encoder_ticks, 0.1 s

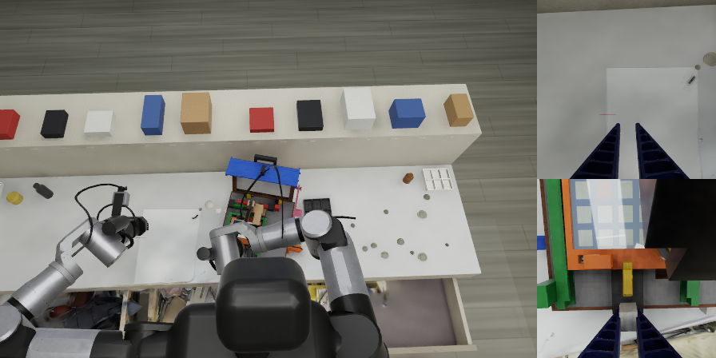R joints -86 -13 85 -91 -62 82 24, 301 56 83, 25 -7 -97, -22 -98 1, 16. L joints -9 95 -17 -122 62 50 45, 395 377 195, 52 -1 -86, -2 -100 0, 18. Camera -1 -26 1341, 42 -2 -91, -4 -100 1
1072,1895,3019,1009,1347,2986,2321,16,1949,3125,1858,664,2758,2617,2557,18

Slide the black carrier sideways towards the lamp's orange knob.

1075,1886,3022,988,1351,2988,2334,12,1949,3125,1858,664,2758,2617,2557,19
